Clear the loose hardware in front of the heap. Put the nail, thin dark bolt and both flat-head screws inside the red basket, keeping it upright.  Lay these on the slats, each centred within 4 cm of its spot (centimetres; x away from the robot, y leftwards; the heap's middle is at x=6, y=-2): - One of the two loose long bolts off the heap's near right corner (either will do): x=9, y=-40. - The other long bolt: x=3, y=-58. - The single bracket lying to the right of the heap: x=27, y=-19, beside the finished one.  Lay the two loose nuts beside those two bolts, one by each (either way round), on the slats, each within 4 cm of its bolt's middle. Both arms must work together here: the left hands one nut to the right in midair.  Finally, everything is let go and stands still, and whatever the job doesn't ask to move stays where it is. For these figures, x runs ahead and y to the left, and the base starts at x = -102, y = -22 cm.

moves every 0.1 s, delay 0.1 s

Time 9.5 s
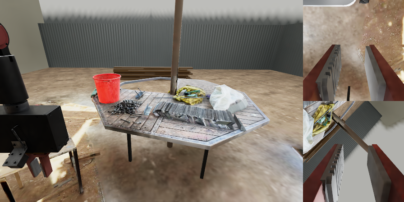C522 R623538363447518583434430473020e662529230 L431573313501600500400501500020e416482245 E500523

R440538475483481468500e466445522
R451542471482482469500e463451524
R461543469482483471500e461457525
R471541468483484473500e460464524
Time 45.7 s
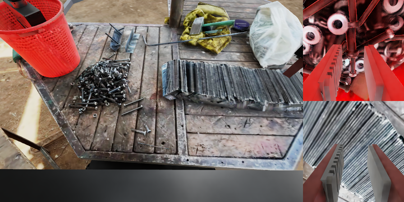C556 R596571320499600501418500443019e617478254 L406583367500600508424495564018e395496291 E500557

L500389501516500500500e505462458
L500396494515500500500e505467458
L500432492510500500500e504480472
L500473496504500500500e501492488
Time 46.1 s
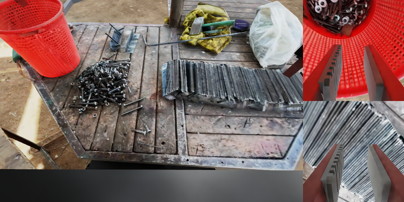C556 R596571320499600501418500443019e617478254 L406543365500596528424482562018e396485278 E500557

L500495499
hold
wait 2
L511502499500503500500e503499498
L541507496501511501500e513497496
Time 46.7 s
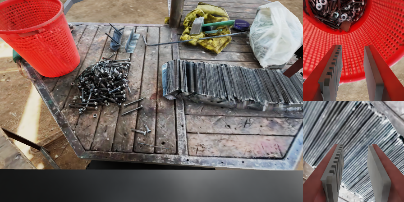C556 R596571320499600501418500443019e617478254 L408542365501596527425482564018e399483275 E500557

L577515488501521502500e525495494
L605527472499529503500e535495492
L621542452497535504500e543496490
L621557431495537505500e546498487
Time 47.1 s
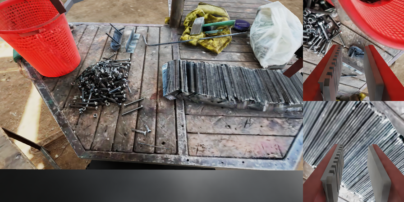C556 R596571320499600501418500443019e617478254 L451554353508597525458481589018e411482272 E500557

L607568412493537507500e548501486
L582575398491535508500e545504485
L555575395491531508500e541506485
L531566405491526508500e534507488
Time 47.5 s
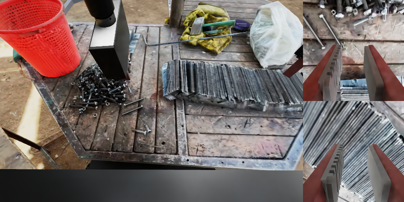C556 R596571320499600501418500443019e617478254 L488585311507599508511491599018e429483266 E500557

L512551426492519507500e526507491
L502529456495510504500e515504494
L500510484498503501500e505502498
L500502497
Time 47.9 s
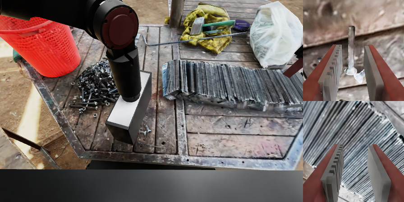C556 R596571320499600501418500443019e617478254 L491599290501600500529500596018e437484263 E500557

hold
hold
hold
L501502500
L500504501
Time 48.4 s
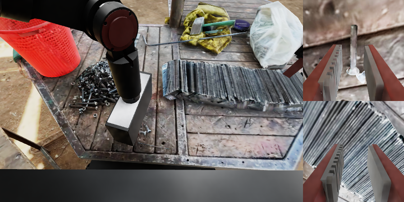C556 R596571320499600501418500443019e617478254 L491599290501600500529500596018e437485263 E500557

L500504500500499500500
L500504500
L500503500
L500503500
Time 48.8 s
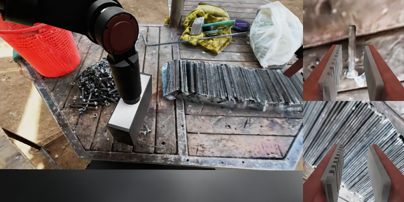C556 R596571320499600501418500443019e617478254 L491600290501600500528500596018e438485264 E500557

L500504500
L500504500
L500503500
L499502500
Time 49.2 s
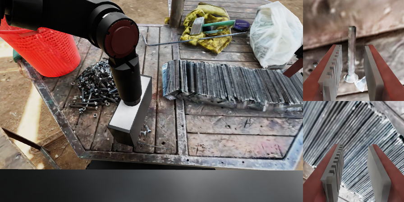C556 R596571320499600501418500443019e617478254 L491602290501600500528500596018e439485264 E500557

L500502500
hold
hold
hold
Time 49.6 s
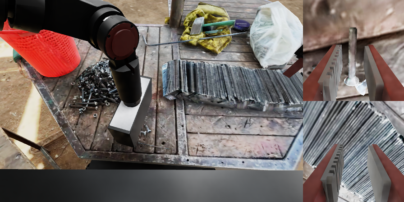C556 R596571320499600501418500443019e617478254 L491603290501600500528500596018e439486264 E500557

hold
L500501500
L500502500
L500501500500500500482
L500500500500499500482
L500500500500499500490
L500500500500500500491
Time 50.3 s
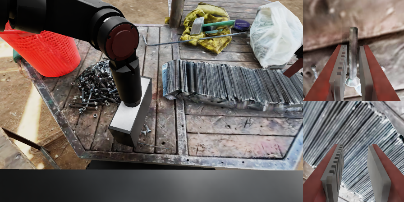C556 R596571320499600501418500443019e617478254 L491603290501600500528500596010e439486264 E500557

L499501500500500501491
L500498500
L500496500
L500492500
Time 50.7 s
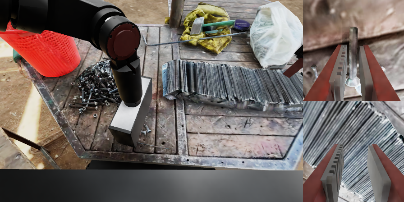C556 R596571320499600501418500443019e617478254 L491602290500600500528500596010e439485264 E500557

L500487500
L500491500
L500498500
hold
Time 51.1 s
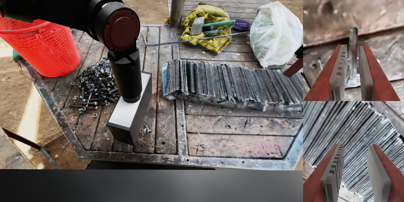C556 R596571320499600501418500443019e617478254 L491599290500600500528500596010e438484263 E500557

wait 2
L500494508501498499491e497499501
L498479529502493497491e489497504
L491460555504487496491e481496509
L478444577505481495491e474495512
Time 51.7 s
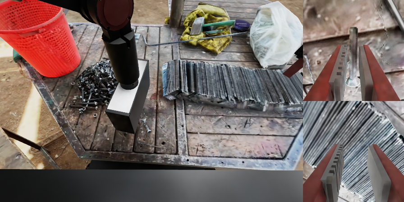C556 R596571320499600501418500443019e617478254 L489590303504600504517496598010e433483265 E500557

L459433587505476495490e468496515
L435429588504471495490e462497516
L415432580503469495490e460499516
L401440565502469496490e459501515
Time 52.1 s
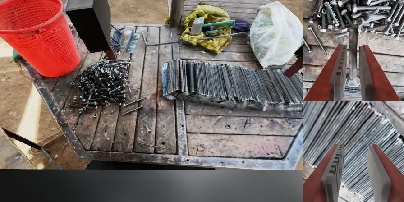C556 R596571320499600501418500443019e617478254 L463560340508599512475490596010e418482271 E500557

L398453546500470497491e462503514
L408466528498474497491e466505512
L428478514497481498491e474505510
L457489505498489499491e485503505
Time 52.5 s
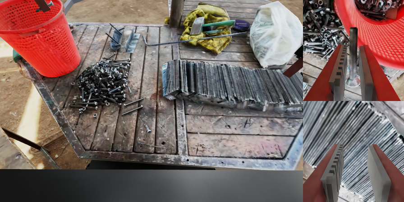C556 R596571320499600501418500443019e617478254 L423544354506599513441493580010e405483276 E500557

L484498501499496500491e494501501
L497500500
hold
hold
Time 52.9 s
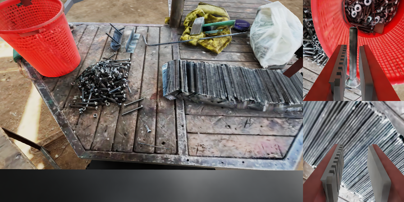C556 R596571320499600501418500443019e617478254 L419543354506599512438494578010e402485278 E500557

hold
L497514506500498500491e499503505
L488548520497494501491e497513519
L478586529495490502491e495526534
L472607525494488502491e493532538
L474601513494489502491e493533534
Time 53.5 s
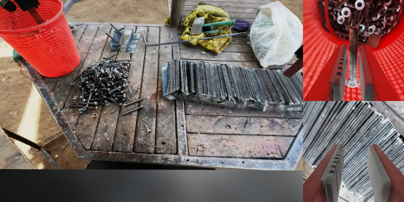C556 R596571320499600501418500443019e617478254 L411575364502600507428497569010e401492287 E500557

L482568504496493502491e495523522
L493528500498498501491e498510509
L499505500
hold
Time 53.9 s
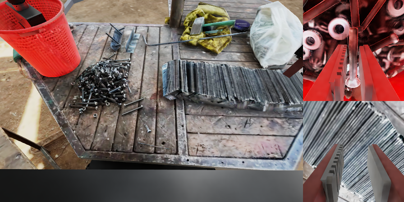C556 R596571320499600501418500443019e617478254 L407592365500600503424498565010e399499295 E500557

hold
hold
L500500500500500500514
L500500500500500500509
hold
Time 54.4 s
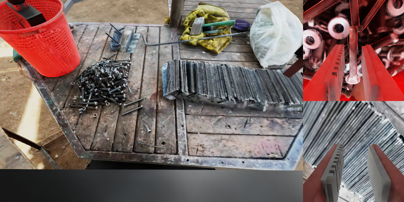C556 R596571320499600501418500443019e617478254 L407592365500600503424498565020e399499295 E500557

hold
hold
hold
hold
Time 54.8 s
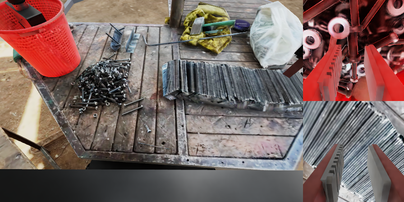C556 R596571320499600501418500443019e617478254 L407592365500600503424498565019e399498294 E500557

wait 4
L500483503502500500500e500495495
L500441510508500500500e501481482
L500397511514500500500e501468466
L500377502517500500500e500464457
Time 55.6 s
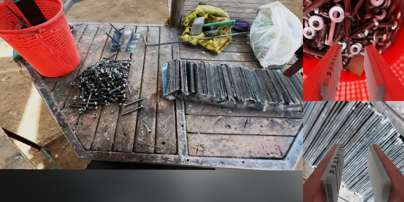C556 R596571320499600501418500443019e617478254 L406568368501599514424491564019e399492287 E500557

L500387491516500500500e500469457
L500424489511500500500e500480469
L500470495505500500500e500492487
L500495499
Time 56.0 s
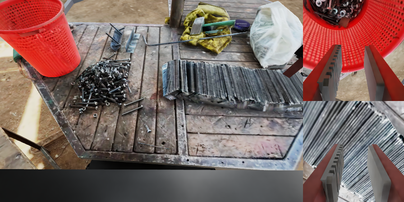C556 R596571320499600501418500443019e617478254 L407535365501595530424481562019e399483275 E500557

hold
hold
hold
L508503500500504501500e503500500
L532510499499514503500e511500501
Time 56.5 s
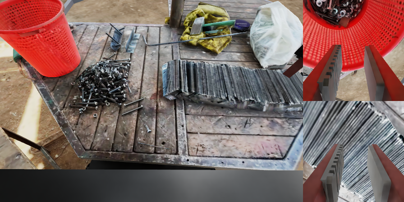C556 R596571320499600501418500443019e617478254 L408536365501595530425480564019e401482274 E500557

L564520494499526506500e521500501
L590533485498537509500e529500499
L605546471497546511500e536502500
L613558453496552512500e540504499
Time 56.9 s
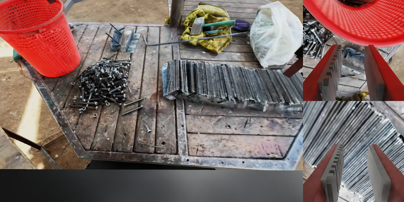C556 R596571320499600501418500443019e617478254 L444549358504596526472476593019e412483274 E500557

L610568433494555512500e541506498
L597575416492556511500e541509497
L578573405491553509500e538510496
L556568403491548507500e533510496
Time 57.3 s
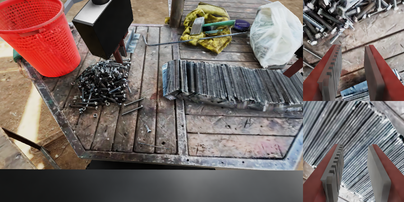C556 R596571320499600501418500443019e617478254 L482576329505599514546485588019e426485273 E500557

L536557411492541506500e528510497
L520542429493530505500e521509498
L508524458495517503500e513506499
L502509485498506501500e505502499
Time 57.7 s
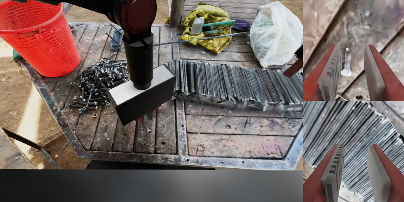C556 R596571320499600501418500443019e617478254 L496598295501600501585499552019e437489272 E500557

L500502498
hold
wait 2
L500502499500502500500
L500504499500503500500
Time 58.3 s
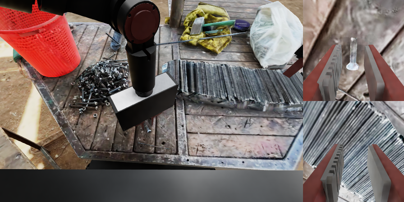C556 R596571320499600501418500443019e617478254 L497599293501600500587499549019e438489272 E500557

L500504500500504500500
L500504500500504500500
L500504499500503500500
L500504499
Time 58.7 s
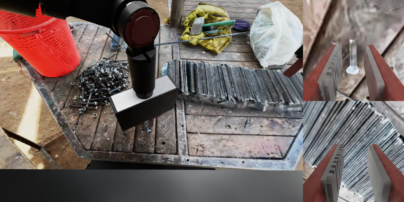C556 R596571320499600501418500443019e617478254 L497600293501600500590499544019e438490273 E500557

L500504500
L500504500
L500503500
L500503500
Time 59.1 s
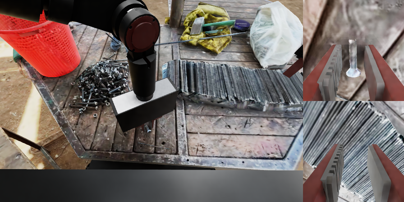C556 R596571320499600501418500443019e617478254 L497602293501600500590499543019e439491274 E500557

L500503500
hold
hold
hold
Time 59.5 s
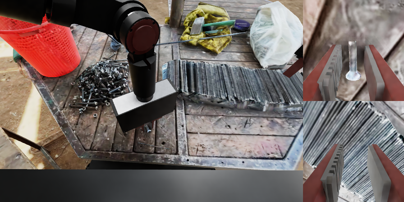C556 R596571320499600501418500443019e617478254 L497603293501600500590499543019e439491274 E500557

hold
L500500500500500500481
L500500500500500500481
L500500500500500500490
L500500500500500500490
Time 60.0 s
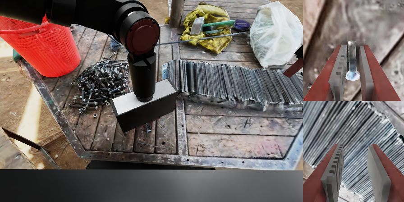C556 R596571320499600501418500443019e617478254 L497603293501600500590499543010e439491274 E500557

L500500500500500500490
L500498500
L500496500
L500491500
L500487500
L500492500
L500498500
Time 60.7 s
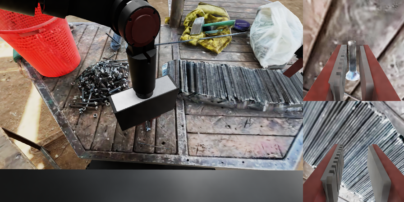C556 R596571320499600501418500443019e617478254 L497599293501600500590499543010e438490273 E500557

hold
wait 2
L499495508501497500490e498499500
L493482531503488499490e491496501
L483465559506477497490e482492501
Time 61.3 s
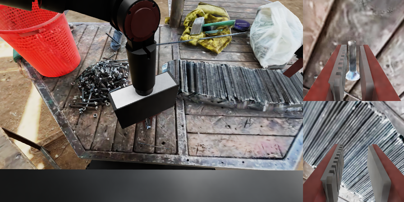C556 R596571320499600501418500443019e617478254 L496596298501600502587498550010e435489273 E500557

L469449580508467495490e474490502
L450436591509459494490e467489502
L429427592508454492490e462489502
L410426583507451491490e459490501
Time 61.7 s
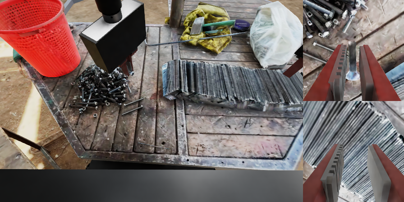C556 R596571320499600501418500443019e617478254 L475569336504599516543484589010e422485274 E500557

L396429568506451490490e457492500
L392439548504454490490e459495499
L394451530502457490490e462498499
L407463517501464491490e467499499
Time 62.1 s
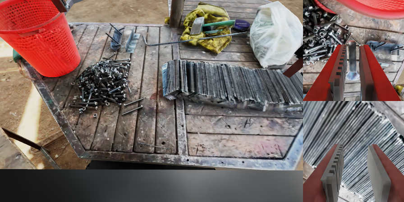C556 R596571320499600501418500443019e617478254 L429542359504597525471477593010e406482274 E500557

L431475507500474494490e475501499
L459487502500484496490e485501499
L485497500500494498490e494500498
L497499499
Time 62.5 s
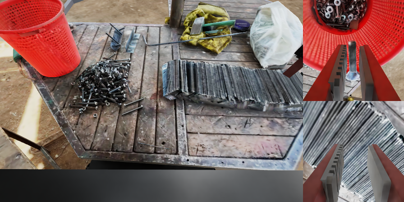C556 R596571320499600501418500443019e617478254 L409536361503596526447480582010e398482274 E500557

hold
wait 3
L500516505498498500490e502504507
L500557515493492499490e505514524
L499601519488485498490e509527541
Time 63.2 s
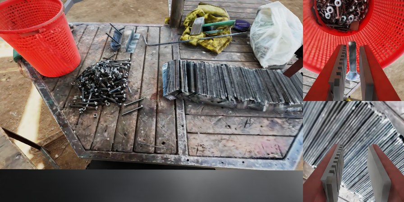C556 R596571320499600501418500443019e617478254 L409546363503597522441484579010e399486279 E500557

L496622512485482499490e511536547
L494615501486484501490e510537543
L495578496491489501490e506527527
L498531496496496500490e502511510
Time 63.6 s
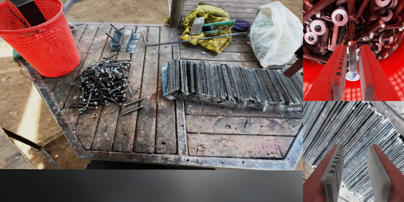C556 R596571320499600501417500443019e617478254 L407591365500600504424498565010e402497293 E500557

L500505499
hold
hold
hold
L500500500500500500514
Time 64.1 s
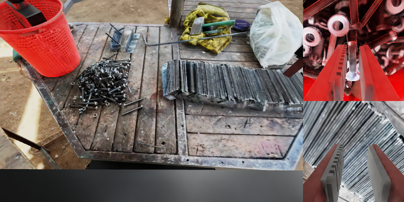C556 R596571320499600501418500443019e617478254 L407592365500600503424498565010e403499295 E500557

L500500500500500500505
hold
hold
hold
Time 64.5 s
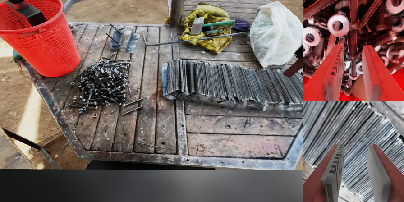C556 R596571320499600501418500443019e617478254 L407592365500600503424498565015e403498294 E500557

hold
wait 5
L501469506504500500500e498489490
L502400511514500500500e494467465
L502351504522500500500e492454445
